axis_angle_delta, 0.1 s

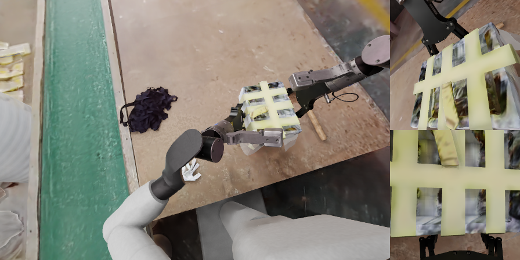R 414 -199 245, 8 36 -93, 100 -2 8, 71. L 406 -23 243, 49 -66 -57, -77 -1 -64, 0. Camera 186 164 778, 34 -1 -94, -17 -98 -5

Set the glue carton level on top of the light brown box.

right position: -0.6 1.2 0.1; rotation: 0.52 0.05 0.85 2.2
left position: -0.9 -1.2 0.3; rotation: -0.61 -0.01 -0.79 2.4; gripper: 0.1
